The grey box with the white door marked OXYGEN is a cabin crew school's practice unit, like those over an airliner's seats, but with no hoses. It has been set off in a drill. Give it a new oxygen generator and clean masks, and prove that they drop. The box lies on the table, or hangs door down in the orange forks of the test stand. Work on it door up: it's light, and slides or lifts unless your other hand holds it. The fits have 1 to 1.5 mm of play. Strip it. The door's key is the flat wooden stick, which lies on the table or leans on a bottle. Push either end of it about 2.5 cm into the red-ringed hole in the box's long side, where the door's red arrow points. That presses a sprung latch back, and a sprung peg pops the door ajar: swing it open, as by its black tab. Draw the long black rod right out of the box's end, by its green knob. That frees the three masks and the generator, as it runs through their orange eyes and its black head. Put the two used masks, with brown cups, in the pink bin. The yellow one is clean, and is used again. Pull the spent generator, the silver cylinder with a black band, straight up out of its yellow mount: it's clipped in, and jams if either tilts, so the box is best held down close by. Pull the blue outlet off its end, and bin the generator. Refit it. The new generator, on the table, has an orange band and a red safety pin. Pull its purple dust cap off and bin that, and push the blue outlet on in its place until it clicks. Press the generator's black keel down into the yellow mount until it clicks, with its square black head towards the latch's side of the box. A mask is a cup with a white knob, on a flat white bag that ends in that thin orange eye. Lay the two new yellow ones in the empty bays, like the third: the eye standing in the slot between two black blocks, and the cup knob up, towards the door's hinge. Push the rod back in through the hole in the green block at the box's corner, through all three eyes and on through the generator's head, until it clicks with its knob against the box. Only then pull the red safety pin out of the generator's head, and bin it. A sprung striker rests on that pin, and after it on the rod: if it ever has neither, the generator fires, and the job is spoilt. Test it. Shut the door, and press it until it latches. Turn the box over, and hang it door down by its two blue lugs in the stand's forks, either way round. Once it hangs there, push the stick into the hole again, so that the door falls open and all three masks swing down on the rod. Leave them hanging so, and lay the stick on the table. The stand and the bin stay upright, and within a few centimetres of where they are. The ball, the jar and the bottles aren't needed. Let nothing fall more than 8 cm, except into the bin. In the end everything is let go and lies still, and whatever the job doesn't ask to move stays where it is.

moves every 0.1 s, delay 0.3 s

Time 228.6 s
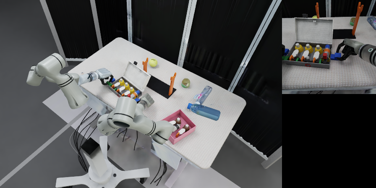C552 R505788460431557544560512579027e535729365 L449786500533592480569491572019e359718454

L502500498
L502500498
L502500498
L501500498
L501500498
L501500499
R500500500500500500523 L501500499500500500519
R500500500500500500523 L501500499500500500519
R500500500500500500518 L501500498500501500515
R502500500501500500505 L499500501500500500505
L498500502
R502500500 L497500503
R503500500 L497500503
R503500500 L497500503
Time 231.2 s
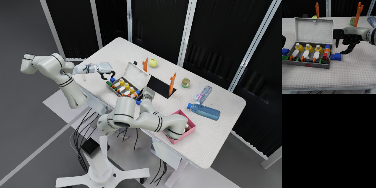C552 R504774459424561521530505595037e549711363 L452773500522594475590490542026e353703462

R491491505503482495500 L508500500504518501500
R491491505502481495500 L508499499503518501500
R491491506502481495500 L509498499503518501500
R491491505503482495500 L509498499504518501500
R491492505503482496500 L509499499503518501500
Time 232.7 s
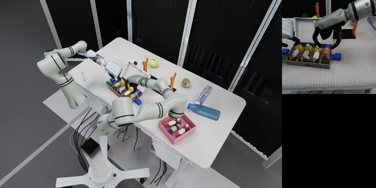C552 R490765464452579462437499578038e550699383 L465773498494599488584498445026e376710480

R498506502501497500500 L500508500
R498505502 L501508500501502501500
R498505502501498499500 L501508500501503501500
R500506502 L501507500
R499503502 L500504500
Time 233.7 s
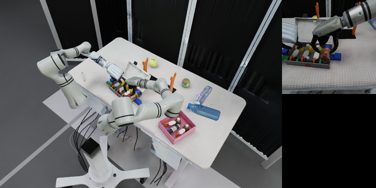C552 R489771464456580459431500573038e547703386 L467779498493599490579500438026e384711483

hold
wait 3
R500507500500499500491 L500500500500500500470
R500515500500500500491 L500500500500500500470
R499510498 L500500500500500500495
R499509498 L500505500
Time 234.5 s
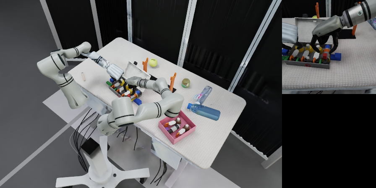C552 R489771465457581459431500573038e546704386 L466779498493599490579500438018e384712483

R501512499 L500510500
R500512498 L500510499
R500507498 L500506499
R500502499 L500505499
L500506500
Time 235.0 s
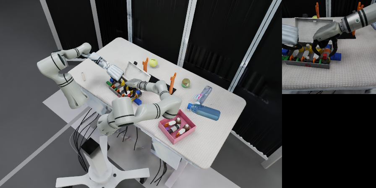C552 R489776465457581460431500573035e545708387 L466781499493599491579500438000e385712483

L500507500
L500508500
L500507499
L500503499
hold
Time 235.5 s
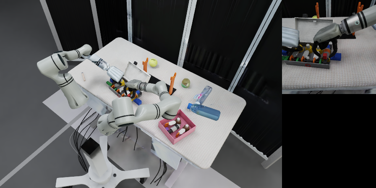C552 R489778464457581459431500573035e544709387 L466785499493599490579500438000e387714482

hold
hold
R500500500500500500469
R500500500500500500469
R500500500500500500491
R500500500500500500491
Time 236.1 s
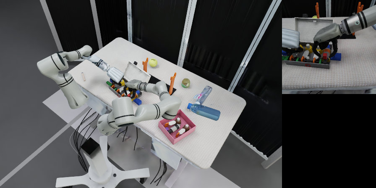C552 R489778464457580459431500573035e544709387 L466786498492599490579500438000e387715482

R500500500500500500491
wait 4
R500494500
R500487500
R500484500
R499484501
R500484500
R500484500
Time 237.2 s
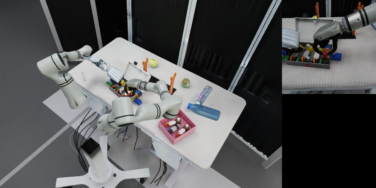C552 R489776464456580459431500573014e545707386 L466786498493599490579500438000e387715482

R500491500
R500497500
R499500500
hold
hold
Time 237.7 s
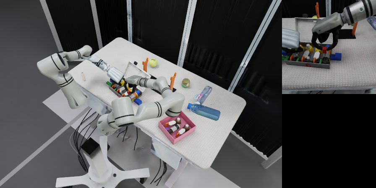C552 R489768464457581460431500573015e548701386 L466786498493599490579500438000e387714482

R504493495 L500485500500500500540
R509487490500501499491 L500470500500500500540
R513484488500502498491 L500465503501500499540
R519490483501503497491 L504466508498495500531
R523496478501504496491 L509466511494490500519
R520500482500504497491 L509474510495492499508
R521501481500504497491 L509477510495492500500
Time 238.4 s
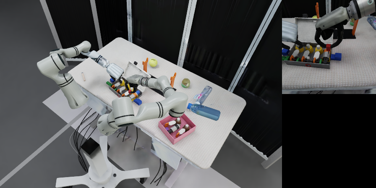C552 R492763460457581460432500573015e551697381 L467776498492599488579499439047e383710483

R524502476501504496491 L511476510493489501500
R522503480501503496491 L511478510495491500500
R521502481501504497491 L510480510495491500500
R523500477501504497491 L512478511493489500500
R522502479500504497491 L511480510495491499500
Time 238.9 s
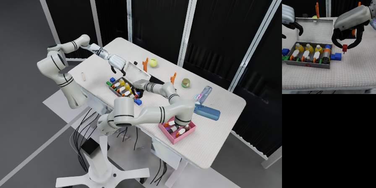C552 R502762450460584463437503577015e555692368 L471764502494597476588494453058e381705485

R521501480501503497491 L510482510495491500500
R523501476501503496491 L511481510493489501500
R521501479500504497491 L511484509495490500500e501496502
R521501479501504497491 L510487509495491500500e502498501
R523501476501504496491 L511487510493489500500
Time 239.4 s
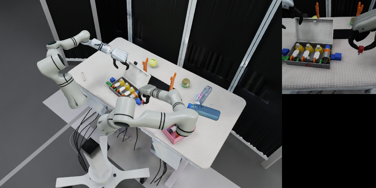C552 R514763439463587467442505581015e555690353 L476753507499593462596490472058e381700487

R520502479500504497491 L510488510494491500500
R519501480501503497491 L510491509495491500500
R522500476501503497491 L511492509493489501500
R520501479500504498491 L509494509495491501500
R520501479500504498491 L509496509495491500500
